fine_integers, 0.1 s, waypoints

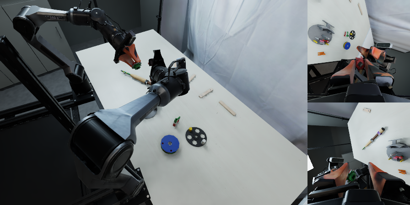R 266 -27 283, 16 85 -51, -19 -48 -86, 51. L 221 36 304, 24 -83 -50, 39 -38 84, 23. Camera 14 -423 688, 33 51 -79, 84 -54 1
26564,-2719,28298,-20851,2956,-577,5079,22088,3607,30377,20106,5695,83,2348

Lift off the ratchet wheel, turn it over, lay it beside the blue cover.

25008,-1394,34255,-18593,3325,183,5132,23014,4994,34386,18016,5960,862,0
